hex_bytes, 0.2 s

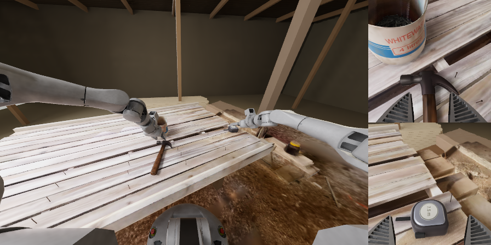R 462 448 768, 2 59 81, 100 0 -3, 106. L -162 442 572, 12 84 52, 99 -5 -14, 55. Base. Camera 663, 0 48 88, 100 0 0

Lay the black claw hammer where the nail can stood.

done
